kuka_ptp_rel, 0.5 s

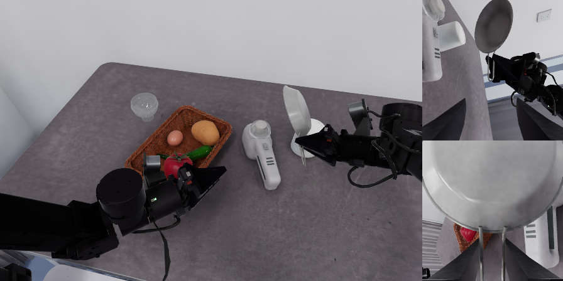R joints -5 94 63 -22 -60 11, 387 -193 184, 39 82 -42, 28 -54 -79, 23. L joints -52 81 26 53 -3 -72, 259 -21 202, 64 -76 -7, -18 -24 95, 45. Camera -24 -58 631, 65 11 -75, 17 -99 0

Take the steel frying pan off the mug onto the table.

R: PTP_REL {A1 4.62, A2 -5.69, A3 -19.34, A4 43.47, A5 -3.00, A6 37.12}
R: GRIP(0.0)
L: PTP_REL {A1 -1.00, A2 11.83, A3 5.33, A4 11.45, A5 2.82, A6 -5.63}
L: GRIP(44.2)
